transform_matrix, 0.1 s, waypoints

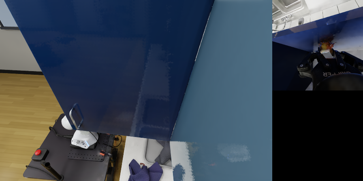R 699 -126 667, 75 -23 -62, 29 96 0, 46. Camera 454 -594 1111, -6 75 -65, 100 8 0
matrix: -0.597 0.288 0.749 0.699 0.177 0.958 -0.227 -0.126 -0.783 -0.003 -0.622 0.667; gripper: 0.046

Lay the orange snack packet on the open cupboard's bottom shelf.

matrix: -0.596 0.292 0.748 0.700 0.182 0.956 -0.228 -0.125 -0.782 0.000 -0.623 0.665; gripper: 0.045
